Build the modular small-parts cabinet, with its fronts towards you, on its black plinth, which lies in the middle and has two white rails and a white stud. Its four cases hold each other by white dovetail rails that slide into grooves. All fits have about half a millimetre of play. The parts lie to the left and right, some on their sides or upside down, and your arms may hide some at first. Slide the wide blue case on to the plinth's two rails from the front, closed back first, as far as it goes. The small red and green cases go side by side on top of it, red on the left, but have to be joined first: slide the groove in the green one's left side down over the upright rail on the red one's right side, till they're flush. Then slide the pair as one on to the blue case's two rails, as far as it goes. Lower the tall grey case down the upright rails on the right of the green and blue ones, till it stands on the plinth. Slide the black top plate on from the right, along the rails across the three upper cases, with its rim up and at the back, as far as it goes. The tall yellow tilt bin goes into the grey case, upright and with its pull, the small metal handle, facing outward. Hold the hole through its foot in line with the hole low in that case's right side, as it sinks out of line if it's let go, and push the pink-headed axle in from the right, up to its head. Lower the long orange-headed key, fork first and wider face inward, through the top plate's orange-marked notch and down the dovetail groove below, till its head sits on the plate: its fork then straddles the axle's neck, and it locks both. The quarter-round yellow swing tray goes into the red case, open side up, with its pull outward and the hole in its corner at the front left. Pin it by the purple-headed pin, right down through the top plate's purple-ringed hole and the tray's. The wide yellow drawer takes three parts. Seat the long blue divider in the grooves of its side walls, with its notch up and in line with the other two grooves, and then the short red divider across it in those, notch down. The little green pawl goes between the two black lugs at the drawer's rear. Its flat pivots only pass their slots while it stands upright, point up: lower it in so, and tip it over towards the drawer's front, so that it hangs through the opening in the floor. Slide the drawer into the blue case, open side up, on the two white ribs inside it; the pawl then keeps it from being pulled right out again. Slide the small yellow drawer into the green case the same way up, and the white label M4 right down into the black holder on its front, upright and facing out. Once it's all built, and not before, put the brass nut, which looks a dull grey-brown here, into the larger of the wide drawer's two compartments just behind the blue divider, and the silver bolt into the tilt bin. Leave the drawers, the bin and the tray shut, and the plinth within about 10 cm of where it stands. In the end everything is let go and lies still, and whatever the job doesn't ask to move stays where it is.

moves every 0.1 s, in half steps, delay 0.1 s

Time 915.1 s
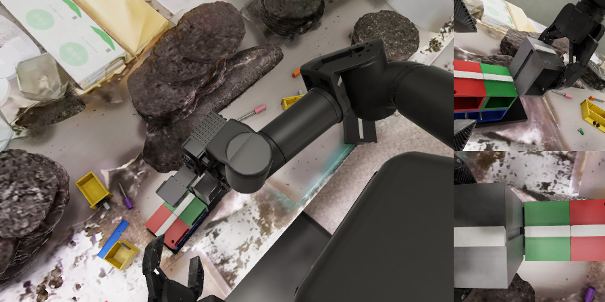C572 R490704303500600499423500564088e564632324 L475696265501548588561569461108e439601163

R497500497
R497502494
R497502494
R499504499
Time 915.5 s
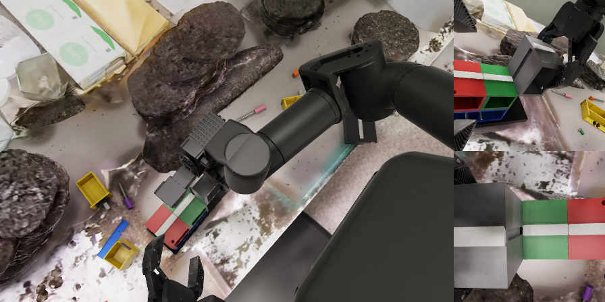C572 R489704303500600499423500564088e563632323 L475696265501548588561569461108e439601163

R499506499
R499506499
R500504497
R501504496
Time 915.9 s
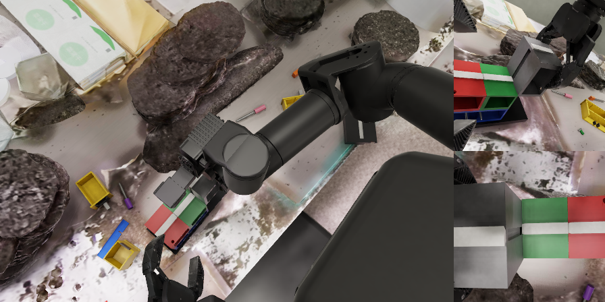C572 R489704303499600500423500564088e563632323 L475696265501548588561569461108e439601163

R504504496
R503506497
R503510497
R503514497
R504520499
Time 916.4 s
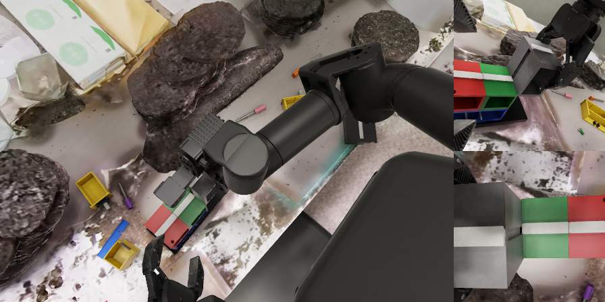C572 R489705303499600500423500564088e563632323 L475696265501548588561569461108e439601163

R503516497
R503508494
R503506494
R503506494
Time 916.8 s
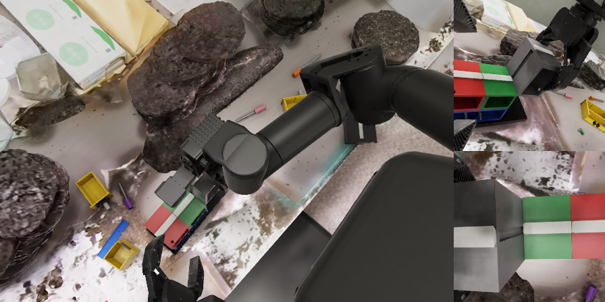C572 R489706304499600500423500564088e563633322 L475696265501548588561569461108e439601163

R503506494
R503506494
R503506494
R503504494
R503504494
R503506494
R503506494
R503506494
R503506494
R503504494
R503500494501500499500
R503494494503500497500
R503494494506498494500
R500492500508498494500
R500494500508500494500
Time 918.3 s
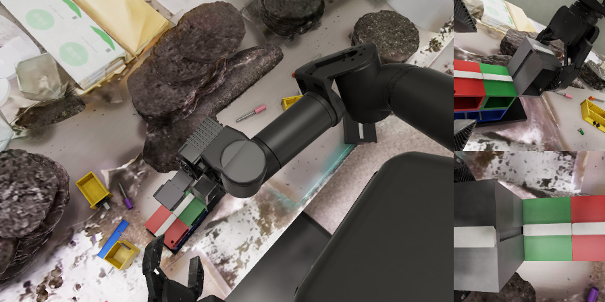C572 R489705303502600503423500564088e560631322 L475696265501548588561569461108e439601163

R500494500508500494500
hold
hold
hold
